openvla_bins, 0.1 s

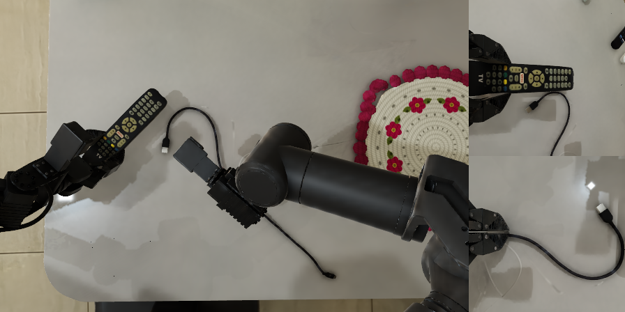R 0 65 873, -4 4 100, 66 -75 5, 4. L -254 -21 819, 33 -35 87, 73 69 0, 48. Camera 902, 4 -4 -100

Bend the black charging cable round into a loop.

130 130 128 129 127 122 0 128 128 128 128 128 128 11
